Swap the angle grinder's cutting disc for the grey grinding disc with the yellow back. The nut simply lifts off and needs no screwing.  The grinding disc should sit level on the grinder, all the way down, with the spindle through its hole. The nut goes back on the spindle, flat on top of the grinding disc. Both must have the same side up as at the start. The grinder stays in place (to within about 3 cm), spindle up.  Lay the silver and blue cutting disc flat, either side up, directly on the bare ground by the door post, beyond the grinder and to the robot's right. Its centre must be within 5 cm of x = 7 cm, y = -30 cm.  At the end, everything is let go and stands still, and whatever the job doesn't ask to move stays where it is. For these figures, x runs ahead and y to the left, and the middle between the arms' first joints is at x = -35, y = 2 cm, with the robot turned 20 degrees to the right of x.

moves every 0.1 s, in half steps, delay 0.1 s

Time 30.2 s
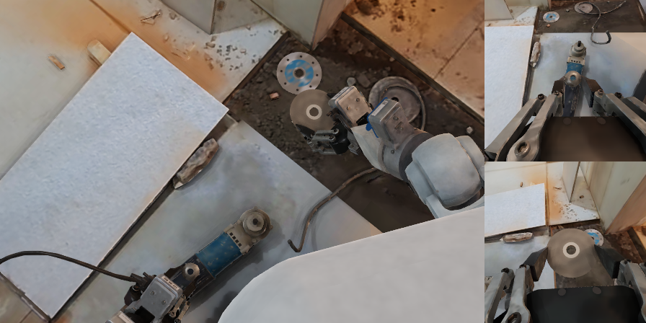C576 R530763336451571551572500570075e604689217 L480759268543571556579500439027e426655154

R499504496
R499502496
R500502498
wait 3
R490502479502496498490
R478502461502492498490
R460504430500488500490
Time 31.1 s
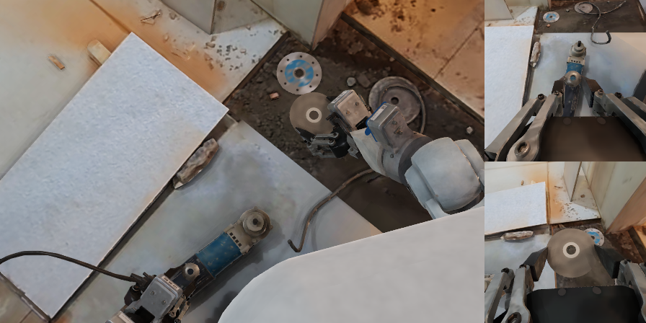C576 R529764333450571550571499571075e604689215 L480759268543571556579500439027e426655154

R452502418500486500490
R445502401498484502490e529474471
R442502398500484502490e530472474
R438504395500482500490
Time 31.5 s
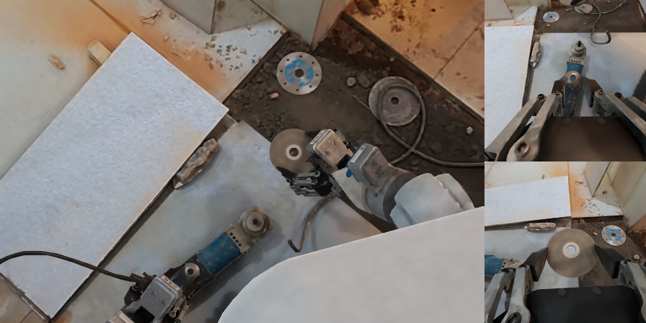C576 R519765316446571545563500577075e607685209 L480759268543571556579500439027e426655154

R437506393500482500490
R446518409500484502490
R453532421500486502490
R470538449500490500490
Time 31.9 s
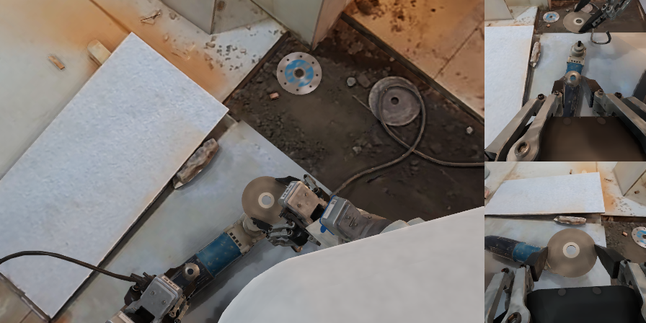C576 R508767297440570538553499585075e609681205 L480759268543571556579500439027e426655154

R479538465498492500490e507506516
R492522488e508506518
R498506498
hold
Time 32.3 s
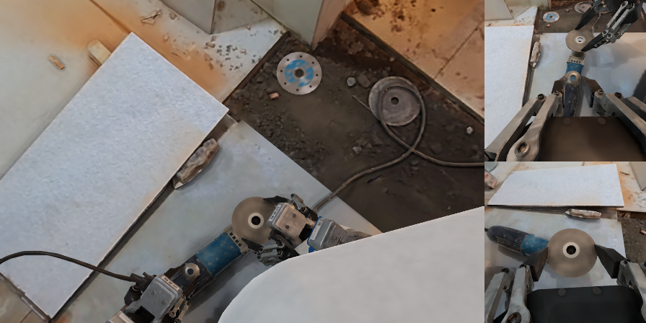C576 R504773290439571535549500587075e610682206 L480759268543571556579500439027e426655154

hold
R498500500
R498502500
hold
R500504500
R500504502
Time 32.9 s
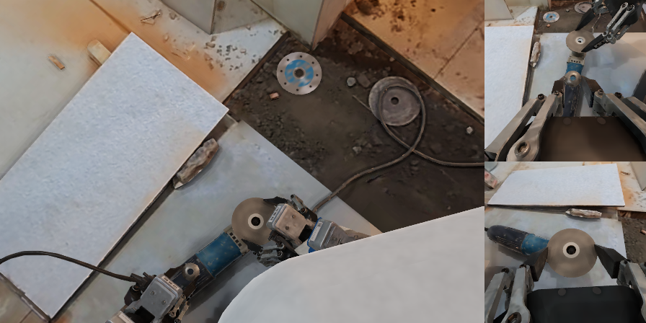C576 R504774290439571535549500587075e610682206 L480759268543571556579500439027e426655154

R500506500e510502512
R498504500e509502514
R500506500
hold
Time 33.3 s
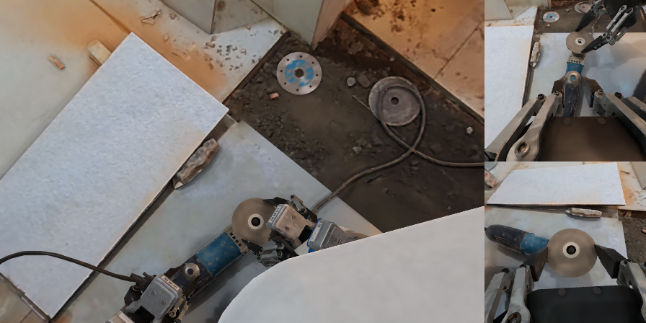C576 R504774290439571535549500587075e611682208 L480759268543571556579500439027e426655154

hold
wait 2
R500502502
R500506502
R500510502
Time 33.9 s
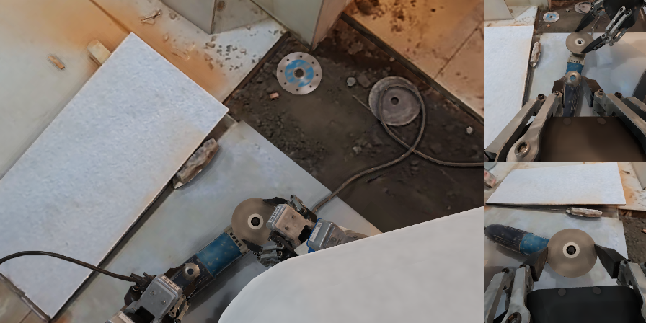C576 R504775290439571535549500587075e611682208 L480759268543571556579500439027e426655154

R500514500
R498512500
R498512500
R498506500
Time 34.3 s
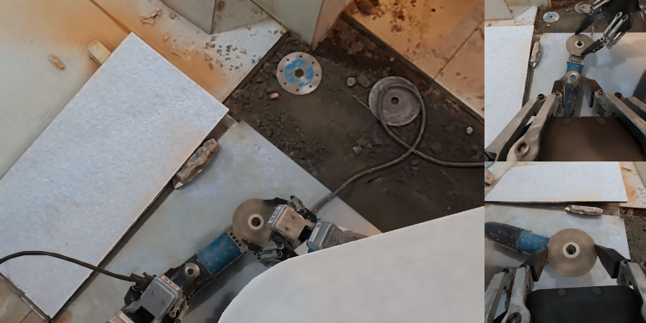C576 R504777290439571535549500587075e610683209 L480759268543571556579500439027e426655154

Re505500507
Re507500508
hold
hold
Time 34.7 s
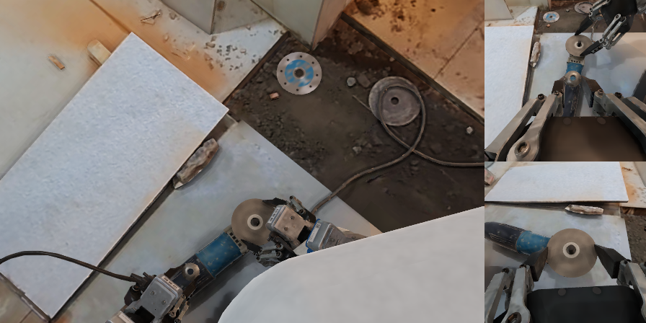C576 R504778290438571535549500587075e611683210 L480759268543571556579500439027e426655154

hold
R500500500500500500527
R500500500500500500527
R500500500500500500524
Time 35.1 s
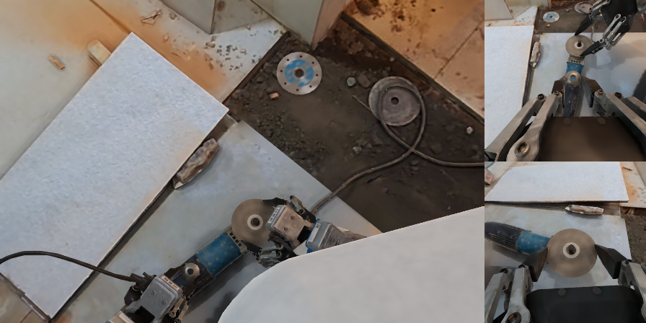C576 R504778290438571535549500587085e611683210 L480759268543571556579500439027e426655154

R500500500500500500509
hold
hold
hold
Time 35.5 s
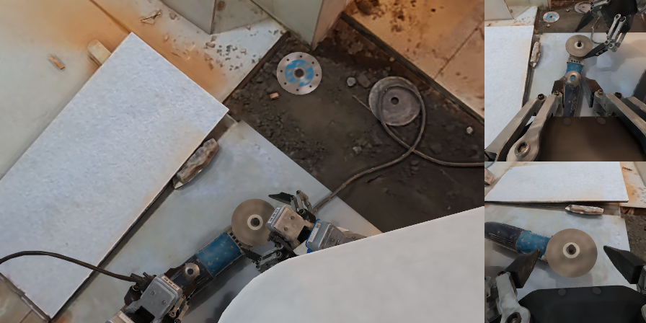C576 R504778290438571535549500587101e611683210 L480759268543571556579500439027e426655154

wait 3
R500492500
R500484500
R500470500
R500460498
R510450510500510500500
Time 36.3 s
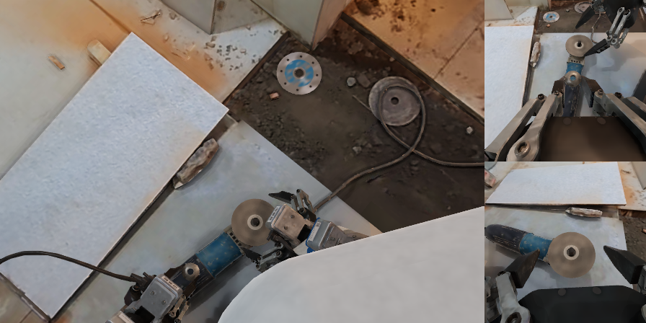C576 R504774290439571535549500587101e612682209 L480759268543571556579500439027e426655154

R522446521500518500500
R547464541500526502500 L516504514
R566482555502532502500 L531508525
R581496562500534498500 L552510546
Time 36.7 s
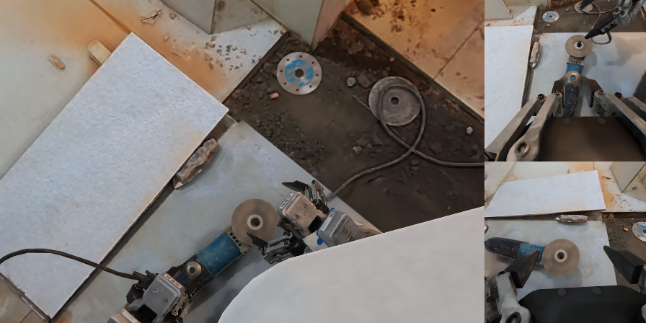C576 R511766296444570543561500579101e612679204 L482760269543571556579500439027e428657155

R580500558500534498500 L564512556
R572500554500530500500 L577514570
R564502544500526500500e501496496 L584518575
R552502535500520498500e509498506 L574528565
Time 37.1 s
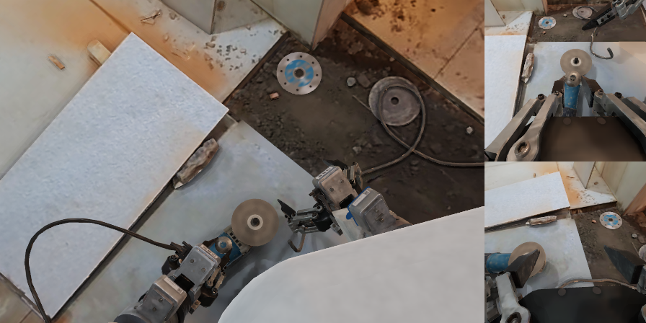C576 R525766308455570555577500563101e609678199 L495763281543571556579500439027e435670161

R538504524500514498500 L559538549
R519502514500508500500 L533542527
R507502506 L521536515
Re512498509 L507522506
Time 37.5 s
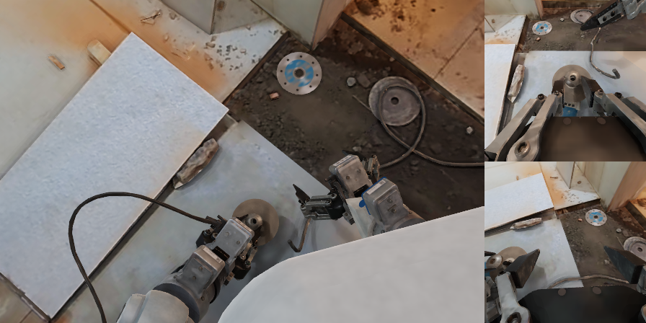C576 R531766312460571558583500556101e610677199 L506770289543571556579500439027e443681169

Re512498509 L505508503
hold
hold
hold
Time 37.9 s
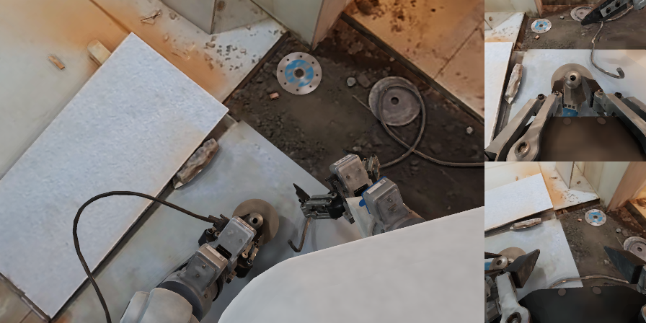C576 R531766312460571559583500556101e611677200 L506771290543571556579500439027e444682170

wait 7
L500502500
L498504500
L498506500
L500506500
L500506500
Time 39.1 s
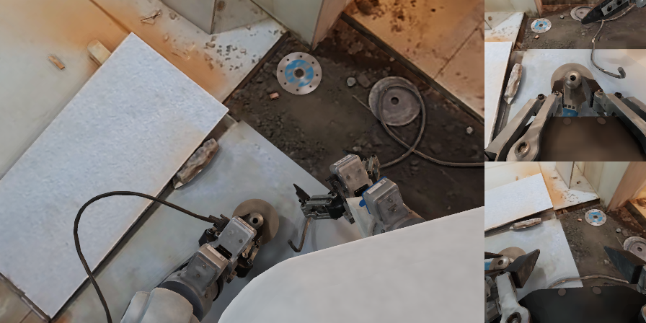C576 R531766312460571559583500556101e611677200 L506772290543571556579500439027e444682170

L500506500
L500508500
L500510500
L500512500
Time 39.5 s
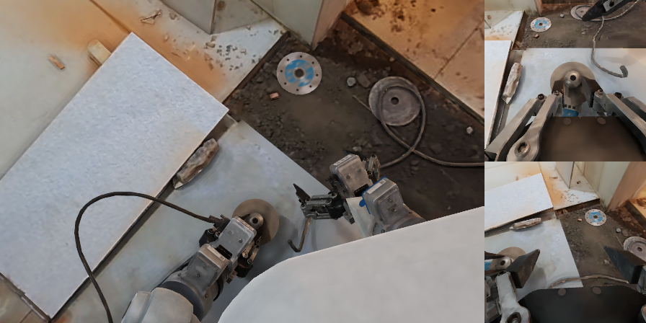C576 R531766312460571559583500556101e611677200 L506774290543571556579500439027e444683171

L500514500
L500512500
L498506498
hold
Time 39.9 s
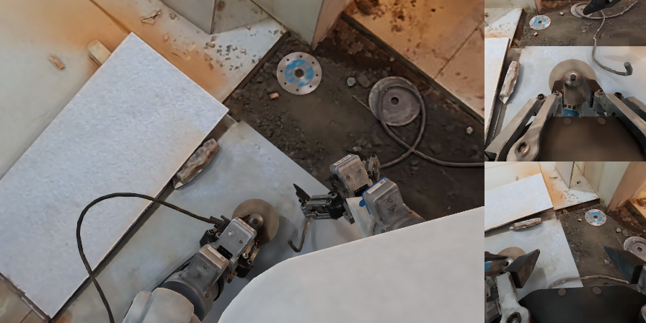C576 R531766312460571559583500556101e611677200 L506776290543571556579500439027e445683171

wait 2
L500500500500500500526
L500500500500500500526
L500502500500500500523
L500500500500500500507
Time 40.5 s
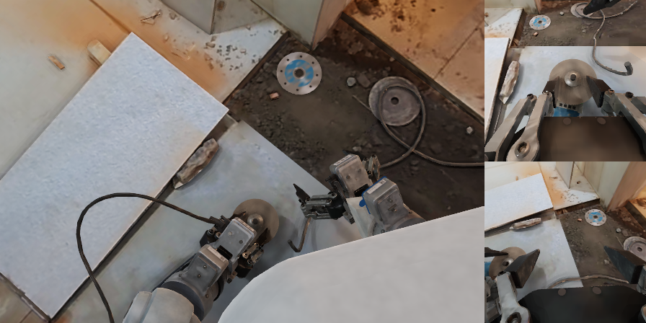C576 R531766312460571559583500556101e611677200 L506776290543571556579500439048e445683171

hold
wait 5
L500492500
L500484500
L500470498
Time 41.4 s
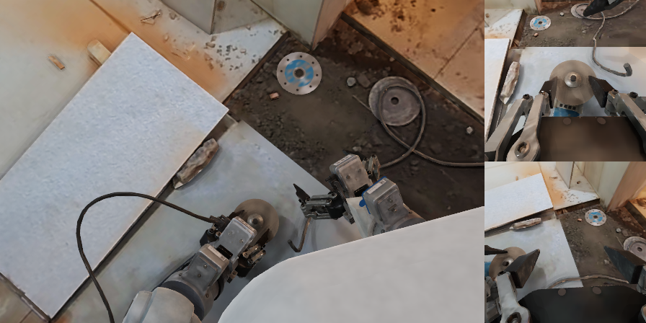C576 R531766312460571559583500556101e611677200 L507775290543571556579500439051e444683171

L498462498
L488450481
L477446464
L474450458
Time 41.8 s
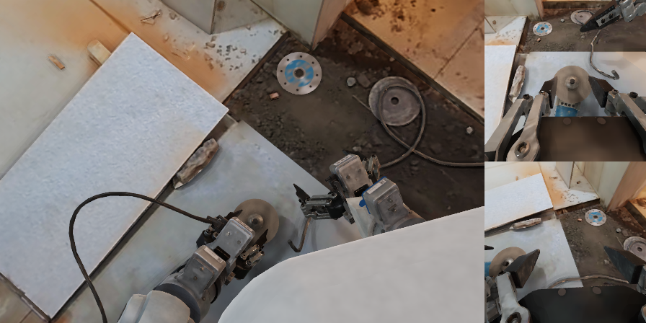C576 R531766312460571559583500556101e611677200 L505767288543571556579500439051e442679168

L479454463
L488472479
L495490493
hold
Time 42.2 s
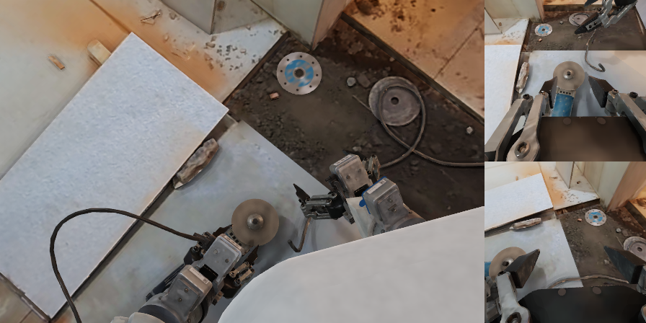C576 R531766312460571559583500556101e611677200 L502760282543571556579500439051e438672162

hold
hold
hold
hold
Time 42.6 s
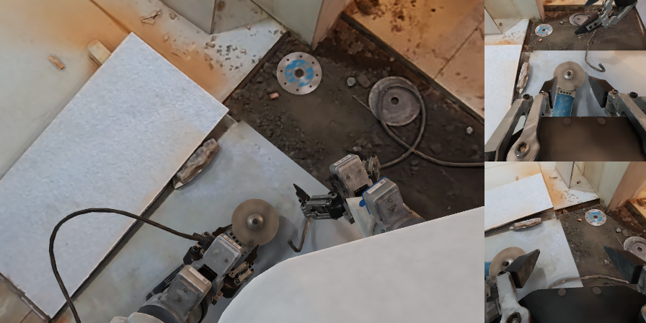C576 R531766312460571559583500556101e611677200 L501760282543571556579500439051e438672161

hold
hold
hold
hold
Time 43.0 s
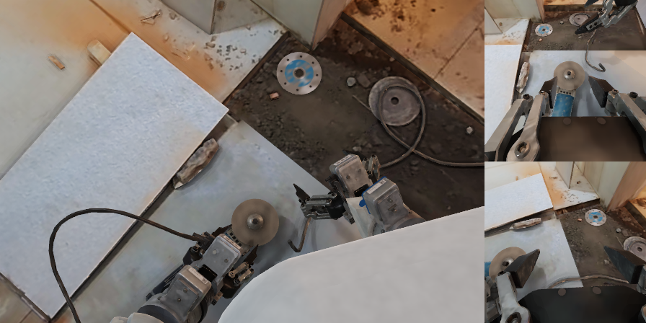C576 R531766312460571559583500556101e611677200 L501760282543571556579500439051e438672161

hold
hold
hold
hold
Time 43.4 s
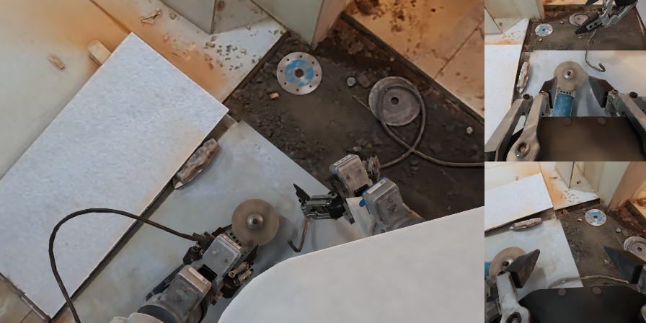C576 R531766312460571559583500556101e611677200 L501760282543571556579500439051e438672161

done
